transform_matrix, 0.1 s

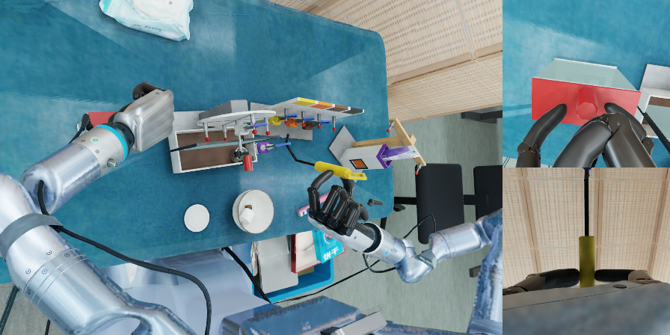R 356 67 407, 99 9 -5, -9 100 1, 15, tips -5 100 107, -24 113 138, -25 80 84, -39 82 69, -57 80 61. L 471 330 179, 3 0 -100, 27 -96 1, 37, tips 28 91 118, 56 120 141, 46 80 85, 53 84 62, 67 80 48. Camera 347 493 797, 4 -56 -83, -4 -83 55
right matrix: -0.051 -0.091 0.995 0.356 0.002 0.996 0.091 0.067 -0.999 0.007 -0.051 0.407; gripper: 0.015; thumb: -0.005 0.100 0.107; index: -0.024 0.113 0.138; middle: -0.025 0.080 0.084; ring: -0.039 0.082 0.069; little: -0.057 0.080 0.061
left matrix: 0.963 0.268 0.028 0.471 0.268 -0.963 -0.002 0.330 0.026 0.009 -1.000 0.179; gripper: 0.037; thumb: 0.028 0.091 0.118; index: 0.056 0.120 0.141; middle: 0.046 0.080 0.085; ring: 0.053 0.084 0.062; little: 0.067 0.080 0.048

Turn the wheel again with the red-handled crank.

right matrix: -0.052 -0.091 0.995 0.356 0.003 0.996 0.091 0.067 -0.999 0.008 -0.051 0.407; gripper: 0.000; thumb: -0.005 0.100 0.108; index: -0.024 0.112 0.138
left matrix: 0.959 0.278 0.060 0.462 0.280 -0.960 -0.021 0.321 0.052 0.037 -0.998 0.199; gripper: 0.042; thumb: 0.028 0.092 0.117
